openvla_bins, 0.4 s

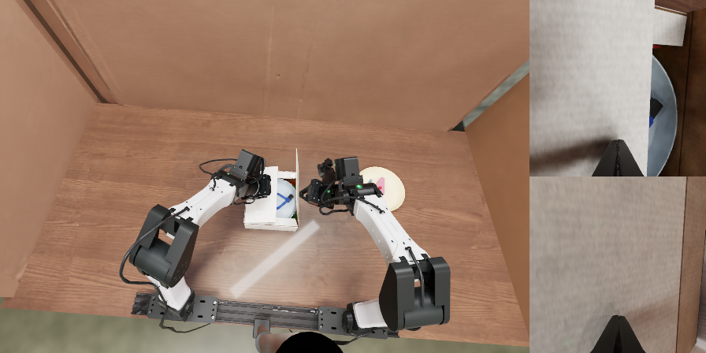R 118 56 845, -62 6 79, 75 33 57, 0. L 14 47 901, 54 15 83, 84 -19 -51, 0. Camera 932, 2 -44 -90

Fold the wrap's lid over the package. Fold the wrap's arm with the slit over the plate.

128 129 128 128 129 127 0 129 132 135 128 127 129 1
